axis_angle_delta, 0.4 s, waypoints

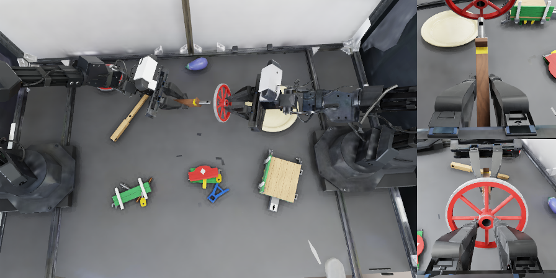R 141 -100 173, 25 87 -42, 96 -27 1, 19. L 175 21 118, -25 -89 -39, -96 27 -1, 14. Camera -162 -30 810, 31 -1 -95, -6 -100 -1

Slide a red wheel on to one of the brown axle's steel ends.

right position: 0.4 1.4 -0.4; rotation: 0.24 -0.32 0.92 0.5; gripper: 0.0
left position: 0.0 0.0 0.0; rotation: -0.49 0.85 -0.20 0.1; gripper: 0.0
